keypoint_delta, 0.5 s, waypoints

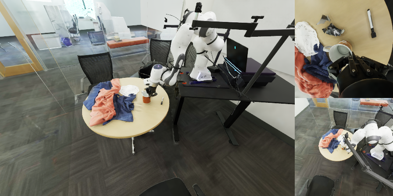R 24 710 838, -17 98 12, 78 21 -59, 7. Camera 808, 0 66 75, 100 0 0

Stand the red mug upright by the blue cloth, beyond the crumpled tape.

R489436565510503501496499506
